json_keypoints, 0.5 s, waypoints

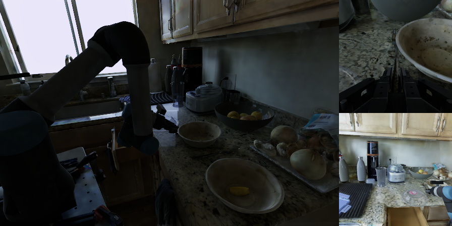R 577 125 24, 81 -31 -50, -35 -93 1, 15. Camera 98 -480 424, 53 77 -37, 81 -58 -4
{"arm": {"points": [479.6, 161.7, 84.5, 582.7, 141.0, 24.1, 570.3, 108.1, 24.2]}}

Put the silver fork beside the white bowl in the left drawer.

{"arm": {"points": [482.7, 161.2, 118.3, 562.9, 141.1, 30.8, 555.7, 122.5, 30.7]}}
